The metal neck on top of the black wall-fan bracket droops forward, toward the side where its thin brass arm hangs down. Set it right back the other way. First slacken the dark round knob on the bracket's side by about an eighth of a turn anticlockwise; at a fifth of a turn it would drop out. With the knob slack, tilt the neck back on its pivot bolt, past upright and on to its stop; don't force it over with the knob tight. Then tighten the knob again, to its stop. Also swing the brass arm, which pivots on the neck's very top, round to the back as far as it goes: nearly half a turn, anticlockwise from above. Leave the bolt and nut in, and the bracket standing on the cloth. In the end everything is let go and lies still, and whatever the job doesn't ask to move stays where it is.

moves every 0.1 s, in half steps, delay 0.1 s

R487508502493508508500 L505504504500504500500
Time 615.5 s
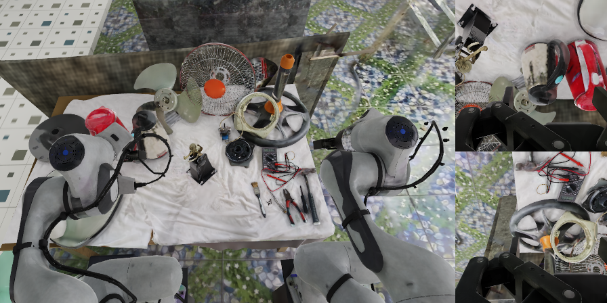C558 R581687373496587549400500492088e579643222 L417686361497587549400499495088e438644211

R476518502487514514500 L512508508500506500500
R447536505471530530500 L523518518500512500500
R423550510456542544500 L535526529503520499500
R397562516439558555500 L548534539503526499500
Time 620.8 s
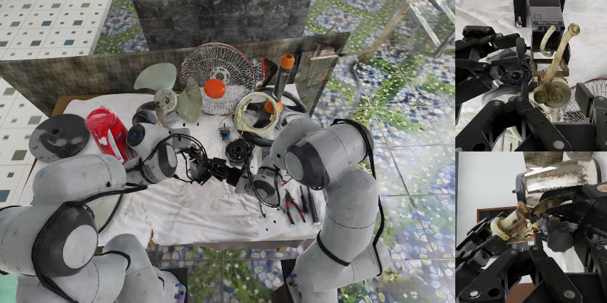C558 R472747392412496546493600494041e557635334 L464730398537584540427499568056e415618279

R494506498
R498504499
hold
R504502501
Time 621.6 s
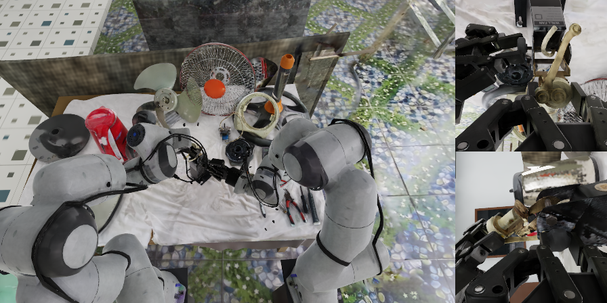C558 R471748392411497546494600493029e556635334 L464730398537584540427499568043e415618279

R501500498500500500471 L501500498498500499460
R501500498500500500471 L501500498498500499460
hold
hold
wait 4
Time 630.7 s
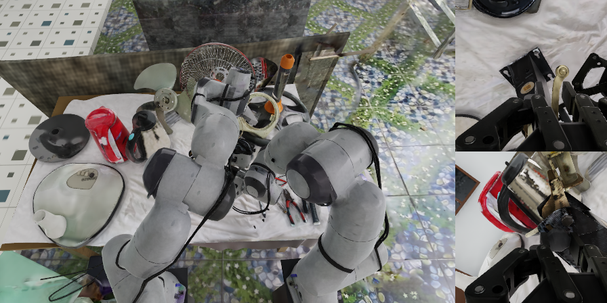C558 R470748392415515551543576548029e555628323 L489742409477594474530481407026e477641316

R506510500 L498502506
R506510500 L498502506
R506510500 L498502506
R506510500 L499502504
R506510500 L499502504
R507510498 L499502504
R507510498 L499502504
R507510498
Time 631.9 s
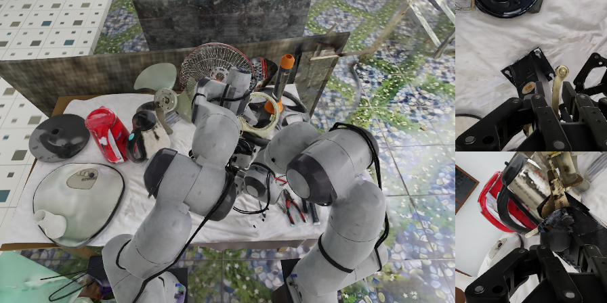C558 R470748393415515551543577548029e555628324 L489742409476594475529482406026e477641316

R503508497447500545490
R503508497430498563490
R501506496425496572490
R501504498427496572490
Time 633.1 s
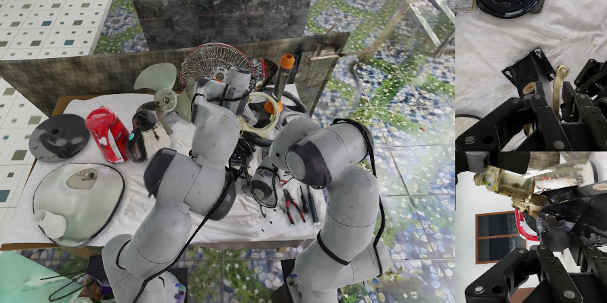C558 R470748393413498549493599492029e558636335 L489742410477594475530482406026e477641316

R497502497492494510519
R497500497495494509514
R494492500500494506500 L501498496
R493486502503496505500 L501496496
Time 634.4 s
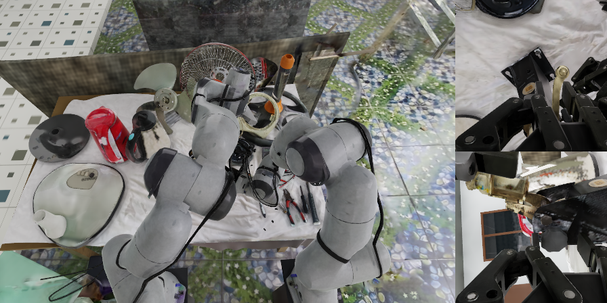C558 R470749393411495546488599488053e559638338 L489743410477594475530482406026e477641317

R510496495 L501496498
R510496495 L501496498
R510496495 L501496498
R508496494 L501496498
R508494494
R506494496
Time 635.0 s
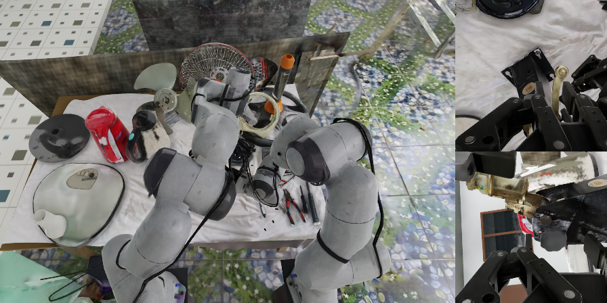C558 R470749393411496546489599488062e559638337 L489742410477594475530482406026e477641317

R505494497
R503496499
hold
hold
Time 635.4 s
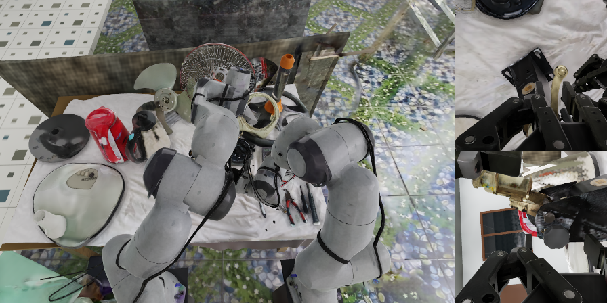C558 R471748392411496546489599488062e559636336 L489742409477594475530482406026e477641316

R497504501
R497504501
R497504501
R497504501
R497504501
R497504501
R497504501
R505502497500500500512 L501498498499506497508
R513502492500500500512 L501496496497512497508
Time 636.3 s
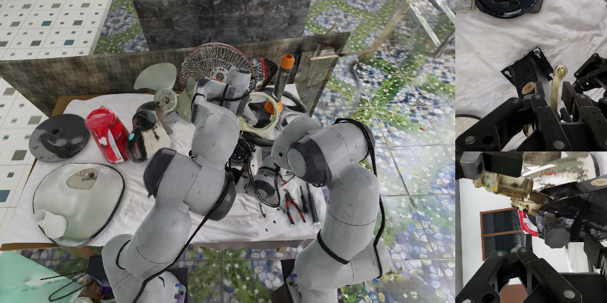C558 R471748392411496546489599488062e559636336 L489742409477594475529482406026e477641316

R529502484500500500526 L505480497497514497512
R539500477500500500515 L510466501497512497500
R555496470501500503514 L515444511499508497514
R567492464 L519428519499504497510
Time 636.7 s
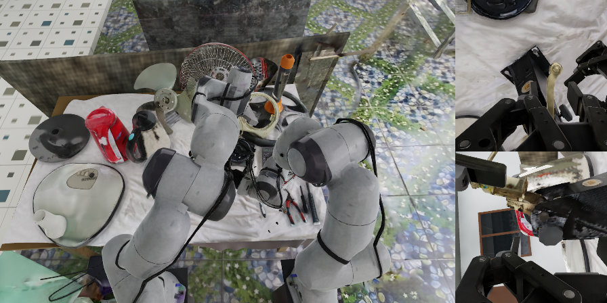C558 R474750390411497546490599487087e560636336 L489740409476594475524480405039e476640316

R575488460 L509412518501502498523
R579486459 L495404515501502498514
R574484464 L473410510501500498531
R565484465 L461416504501500498519
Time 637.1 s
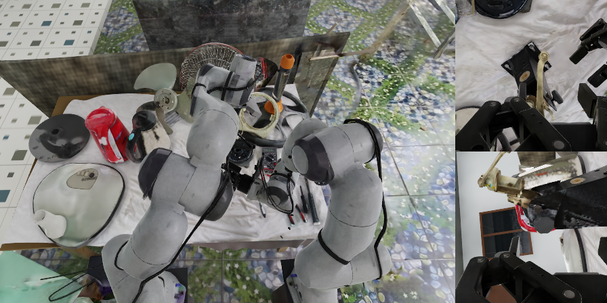C558 R484751385411497546489598486088e563635336 L491727410476594475523480405062e475638315

R547482474506500500500 L461438502499500497526
R534482480506500500500 L468456500499500497513
R519482487506500500500 L480480502499500497509
R511482491508500501500 L488494504
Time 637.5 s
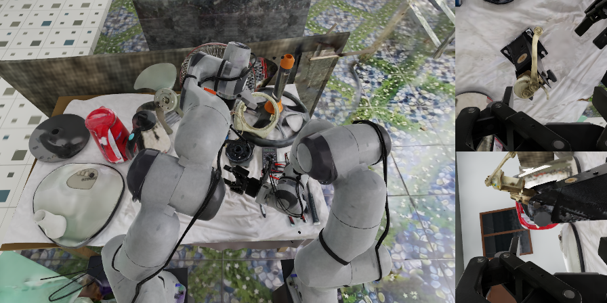C558 R491751382411497546489598485088e566634335 L486716409477594475524480405089e471635313

R508482494508500501500 L492504506
R508484496508502501500 L494506506
R508484496506502500500 L494506506
R508484496506502500500 L494506506
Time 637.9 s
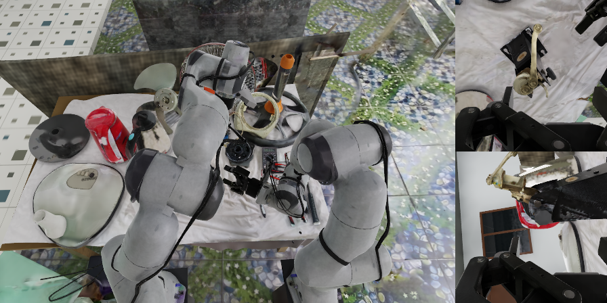C558 R491751381411497546489598486088e566634335 L486716409477594475524480405089e470634313

R507486498 L494506504
R507490498 L496506505
R503494499 L499506504
L501506503
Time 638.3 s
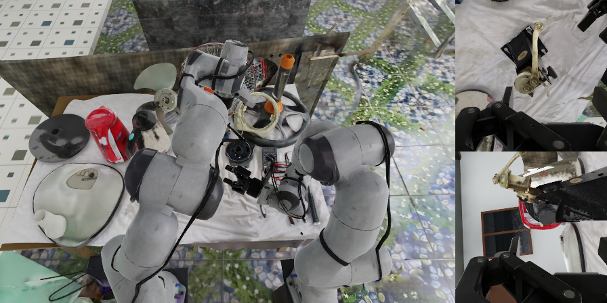C558 R492749381412496547489599488088e566633334 L485716410477594475523480405089e470634313

R496500499 L501506503
R494500498 L503504503
R496502499 L503502503
R497502501 L503500503
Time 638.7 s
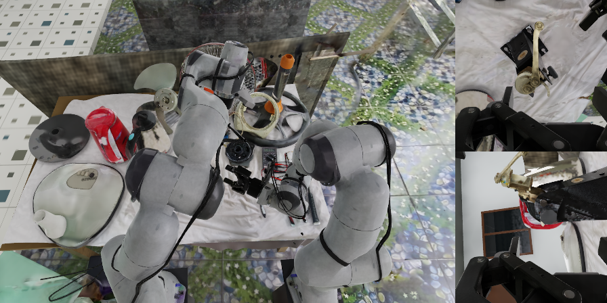C558 R492749381412496547489599489088e567633334 L485717410476594474523480405089e470635314

L503498503
L503498503
L503498503
L503498503
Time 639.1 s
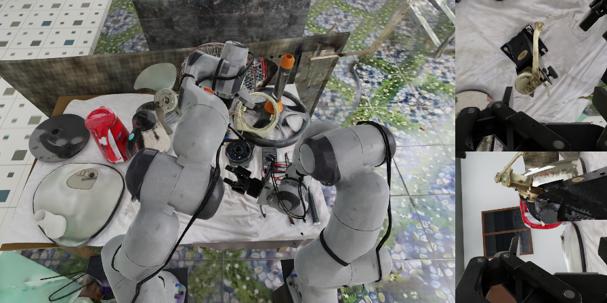C558 R492749381412496547489599489088e567633334 L485717409476594474523480405089e470635314

L503498503
L503498503
L504498501
hold
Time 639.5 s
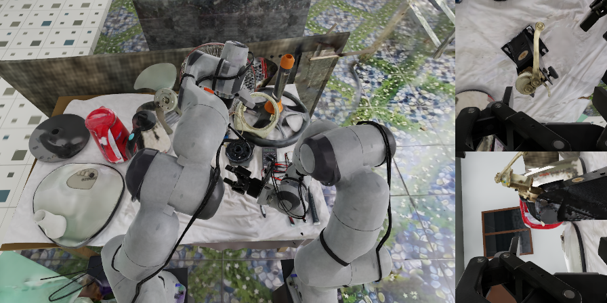C558 R492749381412496547489599489088e567633334 L485717410476594475523480405089e470635314

hold
hold
hold
hold
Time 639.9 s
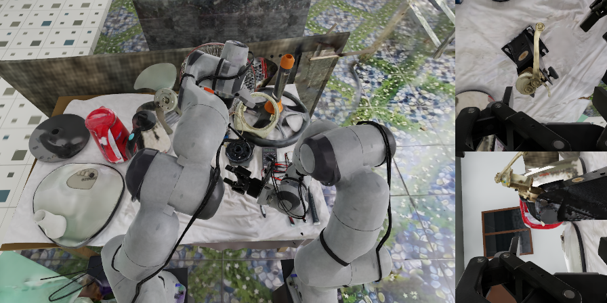C558 R492749381412496547489599489088e567633334 L485717410477594475523480405089e470635314

done
